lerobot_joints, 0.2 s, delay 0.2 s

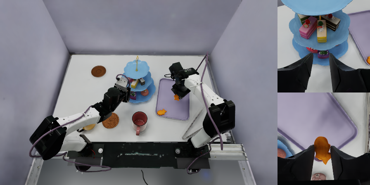R joints 19 93 78 -67 24 71, 303 -241 134, 26 -34 -90, -80 -60 0, 35. L joints -42 73 34 22 -14 -6, 317 72 160, 86 -44 -27, -44 -90 3, 37. Camera -165 19 933, 52 -1 -86, 0 -100 2
{"right_j1.pos": 19.3, "right_j2.pos": 92.6, "right_j3.pos": 78.1, "right_j4.pos": -67.2, "right_j5.pos": 23.8, "right_j6.pos": 70.8, "right_grip.pos": 38, "left_j1.pos": -41.8, "left_j2.pos": 73.0, "left_j3.pos": 34.3, "left_j4.pos": 22.3, "left_j5.pos": -14.3, "left_j6.pos": -6.4, "left_grip.pos": 40}

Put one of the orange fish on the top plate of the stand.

{"right_j1.pos": 18.7, "right_j2.pos": 101.0, "right_j3.pos": 104.6, "right_j4.pos": -71.0, "right_j5.pos": -3.0, "right_j6.pos": 18.1, "right_grip.pos": 0, "left_j1.pos": -12.4, "left_j2.pos": 52.1, "left_j3.pos": 30.1, "left_j4.pos": 4.5, "left_j5.pos": 22.0, "left_j6.pos": 4.4, "left_grip.pos": 100}
